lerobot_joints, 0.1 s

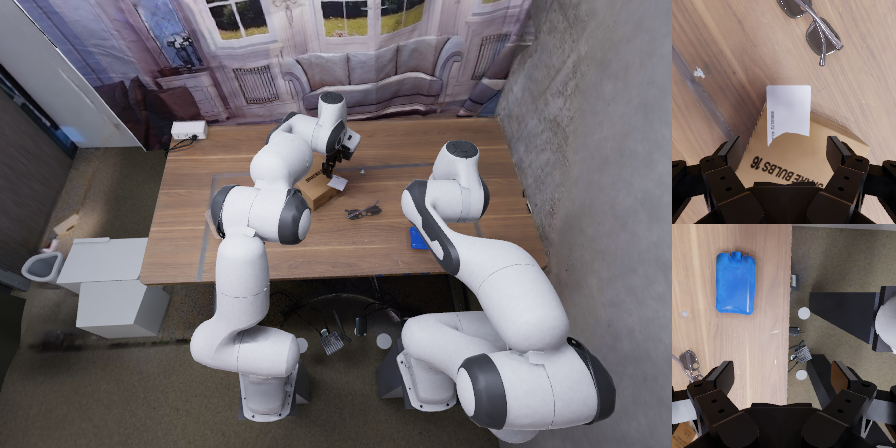R joints 0 -39 0 -154 0 112 44, 323 -250 300, -5 2 -100, -100 -1 5, 85. L joints -12 35 -10 -89 6 123 50, 653 8 164, -1 -1 -100, -88 48 1, 74. Camera -166 43 1245, 48 -2 -88, -6 -100 0
{"right_j1.pos": -0.1, "right_j2.pos": -39.5, "right_j3.pos": -0.5, "right_j4.pos": -153.8, "right_j5.pos": 0.5, "right_j6.pos": 111.5, "right_j7.pos": 44.1, "right_grip.pos": 100, "left_j1.pos": -11.9, "left_j2.pos": 34.5, "left_j3.pos": -10.0, "left_j4.pos": -89.4, "left_j5.pos": 5.6, "left_j6.pos": 122.9, "left_j7.pos": 50.0, "left_grip.pos": 87}

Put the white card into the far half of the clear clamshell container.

{"right_j1.pos": -0.1, "right_j2.pos": -39.5, "right_j3.pos": -0.5, "right_j4.pos": -153.8, "right_j5.pos": 0.5, "right_j6.pos": 111.5, "right_j7.pos": 44.1, "right_grip.pos": 100, "left_j1.pos": -12.5, "left_j2.pos": 36.5, "left_j3.pos": -9.5, "left_j4.pos": -87.5, "left_j5.pos": 6.8, "left_j6.pos": 122.7, "left_j7.pos": 50.2, "left_grip.pos": 87}
